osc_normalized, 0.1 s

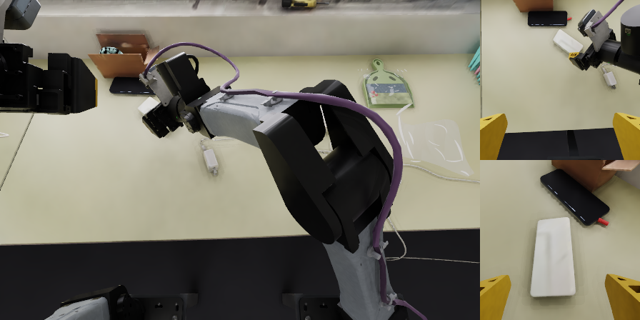R 444 184 64, 50 59 -64, 77 -64 0, 83. L 276 252 309, 49 0 -87, -2 -100 -2, 93. Camera 56 4 552, 45 0 -89, 0 -100 0

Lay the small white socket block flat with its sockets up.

[0.018, 0.044, -0.012, 0.009, 0.001, -0.001, -0.76, 0.000, 0.000, 0.000, 0.000, 0.000, 0.000, -1.00]
